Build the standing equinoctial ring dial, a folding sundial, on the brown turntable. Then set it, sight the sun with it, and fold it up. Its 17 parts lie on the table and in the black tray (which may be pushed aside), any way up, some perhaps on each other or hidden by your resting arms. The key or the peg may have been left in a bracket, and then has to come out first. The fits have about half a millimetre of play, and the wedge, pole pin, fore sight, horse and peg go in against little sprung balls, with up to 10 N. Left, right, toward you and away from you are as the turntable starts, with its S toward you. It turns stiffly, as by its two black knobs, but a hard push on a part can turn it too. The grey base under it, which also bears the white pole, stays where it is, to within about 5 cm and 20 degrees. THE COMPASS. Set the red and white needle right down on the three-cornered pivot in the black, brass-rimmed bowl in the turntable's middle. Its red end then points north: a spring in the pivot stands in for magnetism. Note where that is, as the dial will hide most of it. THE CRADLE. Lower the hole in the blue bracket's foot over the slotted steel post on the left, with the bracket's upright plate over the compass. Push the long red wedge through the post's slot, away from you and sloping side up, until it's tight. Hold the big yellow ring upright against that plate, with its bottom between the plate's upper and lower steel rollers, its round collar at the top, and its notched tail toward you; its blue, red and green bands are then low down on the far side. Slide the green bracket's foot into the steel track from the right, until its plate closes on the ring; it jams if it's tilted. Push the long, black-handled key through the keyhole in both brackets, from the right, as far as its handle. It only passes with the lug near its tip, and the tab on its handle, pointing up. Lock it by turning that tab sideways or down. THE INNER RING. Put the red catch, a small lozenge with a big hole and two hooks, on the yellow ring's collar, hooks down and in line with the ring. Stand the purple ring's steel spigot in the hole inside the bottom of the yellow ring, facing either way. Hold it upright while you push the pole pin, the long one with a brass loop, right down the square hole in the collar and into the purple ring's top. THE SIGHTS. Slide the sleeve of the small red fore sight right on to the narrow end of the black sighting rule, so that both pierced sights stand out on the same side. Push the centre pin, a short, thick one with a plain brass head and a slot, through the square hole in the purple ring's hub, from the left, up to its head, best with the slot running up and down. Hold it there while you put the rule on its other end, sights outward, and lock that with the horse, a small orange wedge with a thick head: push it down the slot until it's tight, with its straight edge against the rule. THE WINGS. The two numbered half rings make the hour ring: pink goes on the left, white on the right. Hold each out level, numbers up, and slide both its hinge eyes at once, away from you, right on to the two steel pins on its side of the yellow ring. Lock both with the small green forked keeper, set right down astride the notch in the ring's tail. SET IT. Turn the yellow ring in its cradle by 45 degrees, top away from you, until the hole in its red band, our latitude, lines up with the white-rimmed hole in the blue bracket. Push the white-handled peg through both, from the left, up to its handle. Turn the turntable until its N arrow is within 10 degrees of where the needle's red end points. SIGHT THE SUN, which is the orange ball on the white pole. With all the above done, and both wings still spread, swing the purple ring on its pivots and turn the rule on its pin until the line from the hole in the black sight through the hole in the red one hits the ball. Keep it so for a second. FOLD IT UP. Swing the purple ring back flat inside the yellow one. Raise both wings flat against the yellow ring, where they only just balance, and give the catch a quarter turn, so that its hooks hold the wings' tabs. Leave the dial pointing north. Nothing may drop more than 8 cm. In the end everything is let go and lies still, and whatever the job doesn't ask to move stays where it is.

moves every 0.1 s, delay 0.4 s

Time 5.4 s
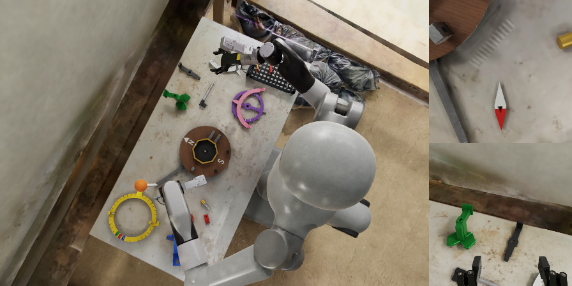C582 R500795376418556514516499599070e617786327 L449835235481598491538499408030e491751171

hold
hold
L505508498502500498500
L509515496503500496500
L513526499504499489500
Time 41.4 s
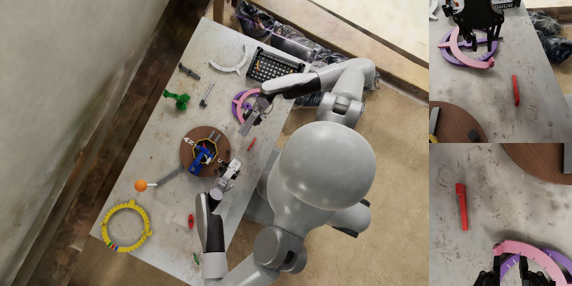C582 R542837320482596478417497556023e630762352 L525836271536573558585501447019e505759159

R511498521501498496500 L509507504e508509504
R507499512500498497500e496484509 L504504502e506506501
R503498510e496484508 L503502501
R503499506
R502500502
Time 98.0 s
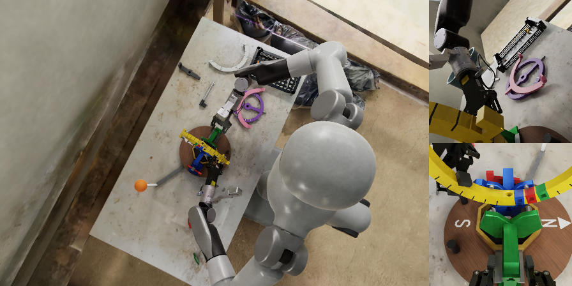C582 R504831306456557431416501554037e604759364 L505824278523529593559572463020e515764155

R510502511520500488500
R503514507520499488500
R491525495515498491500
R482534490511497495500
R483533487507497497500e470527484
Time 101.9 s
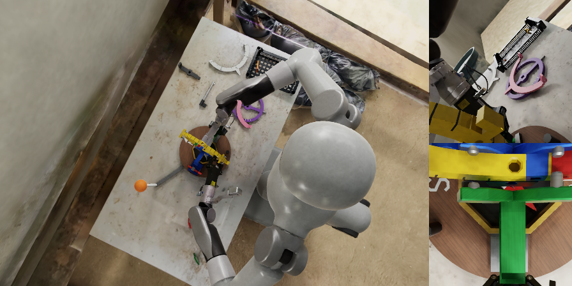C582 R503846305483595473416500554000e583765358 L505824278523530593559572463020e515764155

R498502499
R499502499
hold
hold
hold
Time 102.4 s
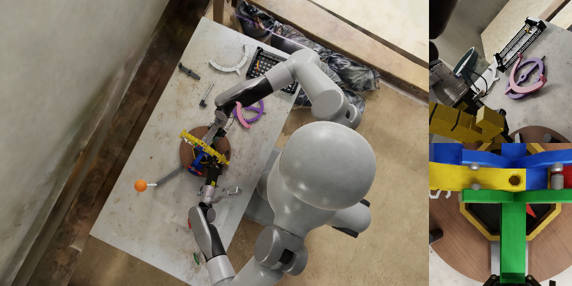C582 R502846304483595473416500554000e582765357 L505824278523530593559572463020e515764155

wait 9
L500500501500500500517
L500500501500500500517
L500500500500500500514
hold
hold
hold
hold
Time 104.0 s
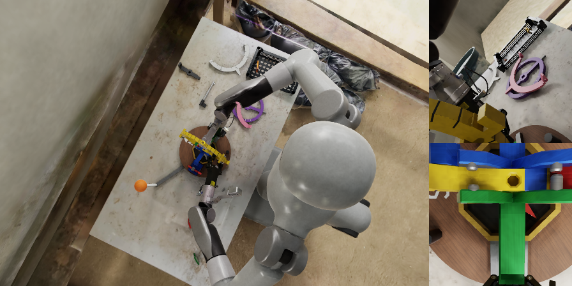C582 R502846304483595474416500554000e582765357 L505824278522529593558572463034e515764155

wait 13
R504497505 L499497493
R508493512 L497495486
R513486521502501499540 L495494483
R516483531504503498540 L494493484
R516475534504504499540 L495494489
R516469537504505499521 L496495493
R513463537504508500508 L498496497
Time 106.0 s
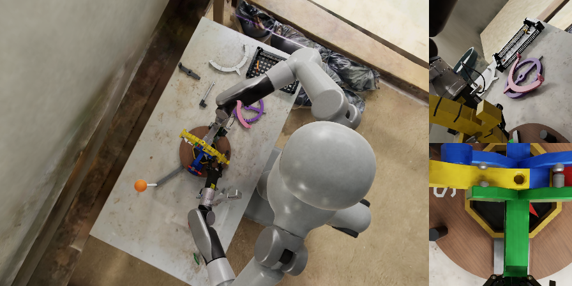C582 R504843305483595472415500553005e584764359 L505823275523530593559572462035e515762153

R510459536504510500500 L499497500
R505466528504509500500 L499497501
R500474521505508500500 L499497501
R500484513503506500500 L498497501
R499490510502504500500 L498497501
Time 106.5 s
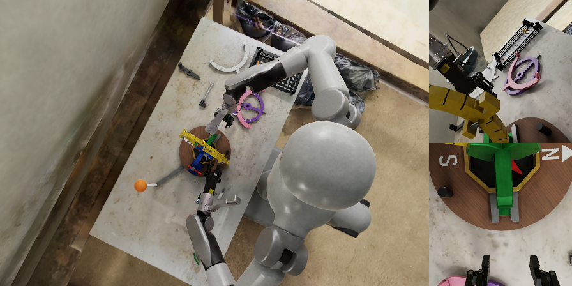C582 R511827318482596477420499560049e593754366 L504822270523530593559572462035e515758150

R501495510503504499500 L498498501
R500495509503503499500 L498498501
R497490509503505498500 L498498501
R495486509504507498500 L498498501
R492487511506506498500 L498498501
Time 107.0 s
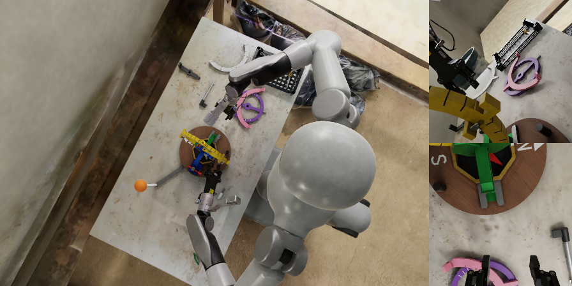C582 R511816324480596483426497567049e595748369 L504822270523530593559572462035e515758150

R492487519508506498500e478446509 L499498501
R490488520507505499500e484463504
R491491513505503500500
R493494509504503499500
R494495508505504497500
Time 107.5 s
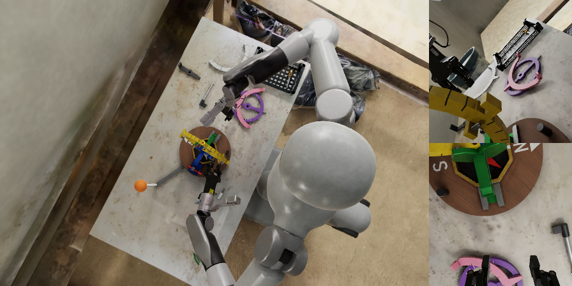C582 R510812323483597486430498572049e588737372 L503821270523530593559572463035e515758150

R483492509509505494500e458454487
R472488510513506492500
R462489514518503491500
R462497512518501489500e431454443
R464505515517500490500
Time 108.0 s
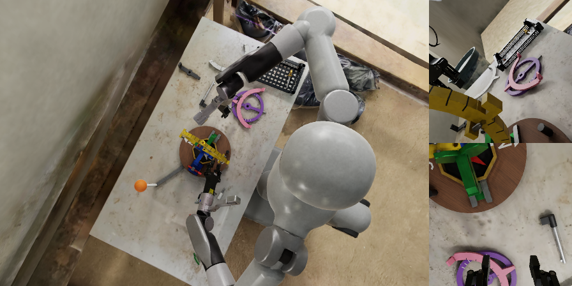C582 R506809325487599493435497576049e577722370 L503821270523530593559572463035e515758150

R466510520516499492500
R479513520511500494500
R487513519507501496500e481504474
R494510517504502497500e490503485
R497505514504501499500
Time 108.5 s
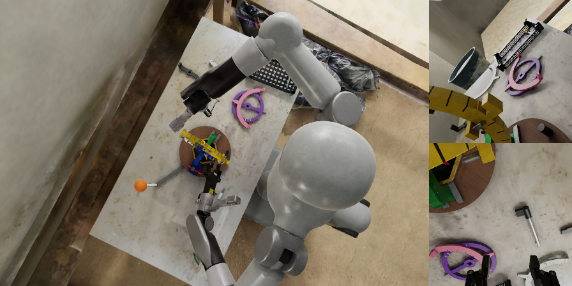C582 R489808328505598518436489576049e547702349 L503821270523530593559572463035e515758150

R499503509
R500502507
R501501506
R501501506
R501501506
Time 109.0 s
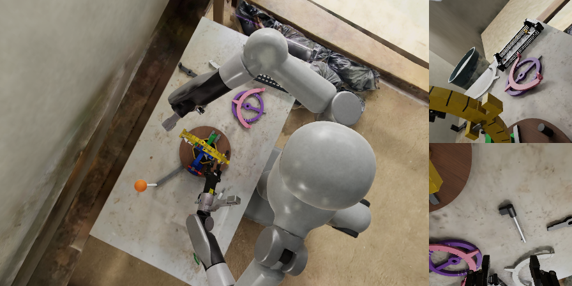C582 R484812334510596527436486575049e538704338 L503821270523530593559572463035e515758150

R501501506
R501500506
R501500506
R501500505
R501500505
R501500505
R501500505
R501500505
R501500504
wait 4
R498504508499504501500
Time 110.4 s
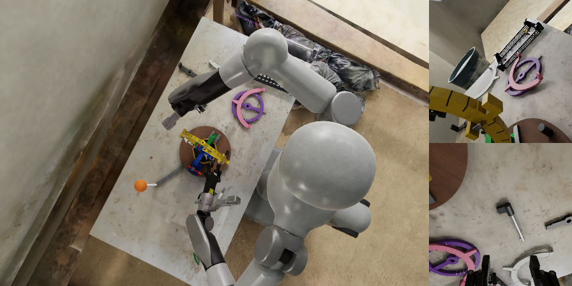C582 R484812335510596527436485575049e538704339 L503821270523530593559572463035e515758150

R495508516499507502500
R498523524500508501500
R502537528500508501500
R509553518500503500500
R512560505501497498500
R513557492500493497500e498544498
R510549487499492498500e501540498
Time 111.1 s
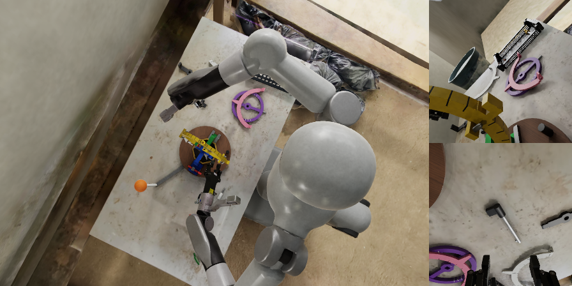C582 R482818343510596527444484581049e538710340 L503821270523530593559572463035e515758150

R509538488498496499500
R506527493499497499500
R502519496
R502517500
R502513501e504515501
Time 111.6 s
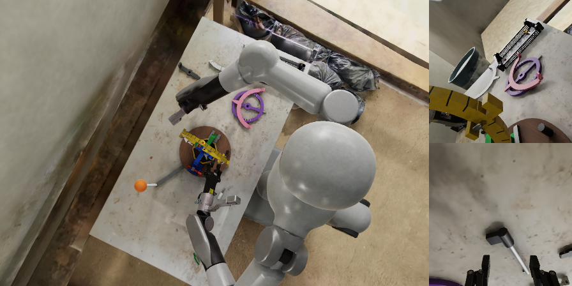C582 R487844345510595529438483577049e537728341 L503821270523530593559572463035e515758150

R501509500e504513502
R502505497498501500460
R500501498499501500460
R499500498500500500464
R500500497500500500464
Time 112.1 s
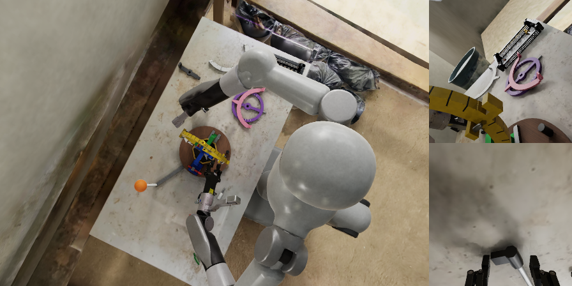C582 R488852346509595529436483575049e538735339 L503821270523530593559572463035e515758150

R500501496499500500464
R500501496
R500501496
R500501496
R500501496
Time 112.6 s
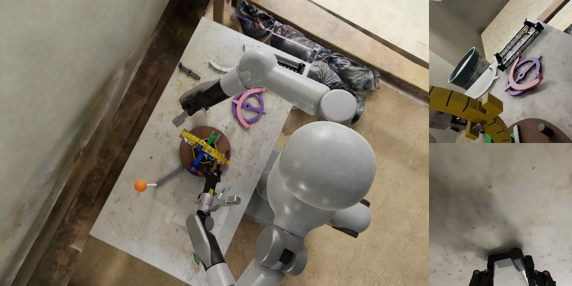C582 R488853346510595529437483576036e538737340 L503821270523530593559572463035e515758150

R500501496
R500501496
R500501497
R500501497
R500501497
R500501497
R500501497
R500501497
R501501497
R501492497 L496499500496501502500
R501484497 L493498501493502504500
R498474502 L486493503488502507500
R497469505501500501469 L480492503483503509500
R495471505497505505469 L473483509482502509500
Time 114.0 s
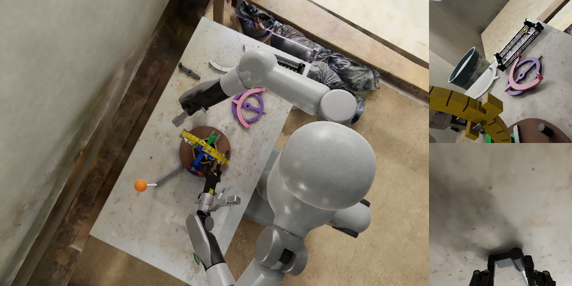C582 R488853345510595528437484576036e539736340 L503821270523531592558572462035e515758150

R495474505494511508469 L469479514482500509500
R495473509491517511490 L476473522486498506500
R493473509490519514490 L484472526489496503500
R492473512490521516490e537491534 L494478522493497500500e489511521
R494476510489522516490e538491529 L501482518496498499500e493510516
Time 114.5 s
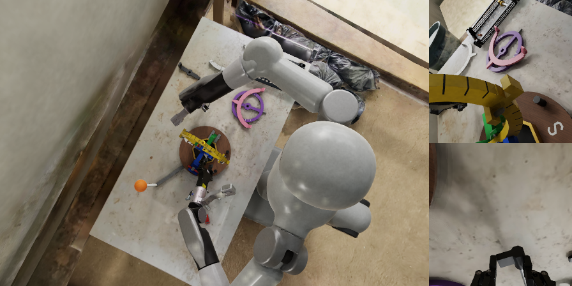C582 R488842344508597523441486579032e542729347 L493819272519559578548564440035e509754151

R494476512490521517490 L503490511
R495478511490521518490 L502493508
R499484509489520518490 L501498503
R501487508488519518490
R505490506488519517490
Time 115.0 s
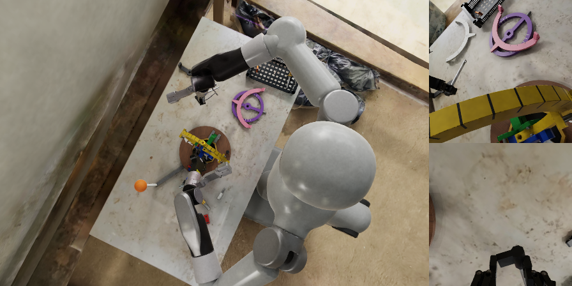C582 R484829346485599504477492597032e560726363 L488809281513572568550554432035e502757160

R506492505488518518490
R509495503487517518490
R512498502486517518490
R513501500485516518490
R516504498484515517490
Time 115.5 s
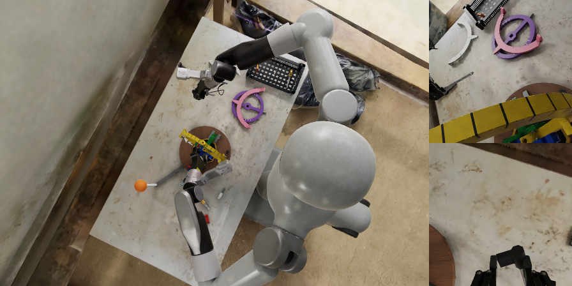C582 R481821349451587495512513598031e582728372 L488808282513572568550554432035e501757161

R519507497484515516490
R521510495484515516490
R524514492483514516490e517520495
R527517490482513515490e513524493
R528520491483512513490
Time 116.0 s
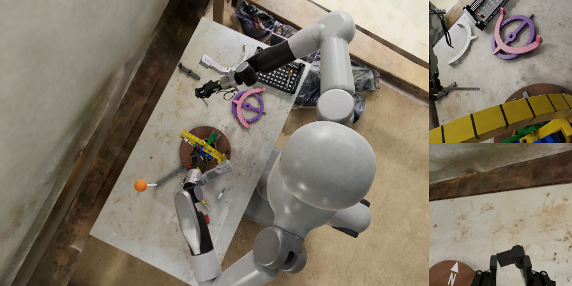C582 R484818349421561493529547583031e599734374 L488808282514572568550554432035e501757161

R527520488484510512490
R524517488486508510490
R522517489487507508490
R520514490488507508490
R520515489488507507490e518528483
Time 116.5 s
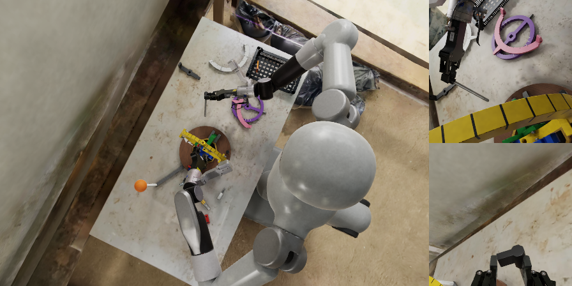C582 R495821345405531500526579555031e606743371 L488808282514572568550554432035e501757161

R520514489489506506490e522527481
R524516490489506505490
R520514491490505504490
R515510492492504504490
R512507494493503504490e517515483
